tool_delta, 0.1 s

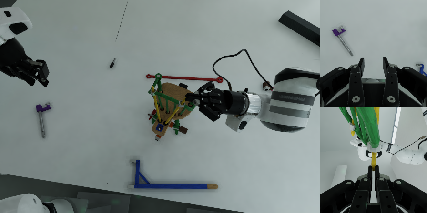R 91 436 250, -95 -30 -3, 3 0 -100, 7. L -370 444 307, 0 100 0, 100 0 -9, 40. Camera 756, 1 89 45, 100 -1 0

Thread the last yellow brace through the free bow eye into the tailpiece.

R504500500500500500493 L500500500500500500499
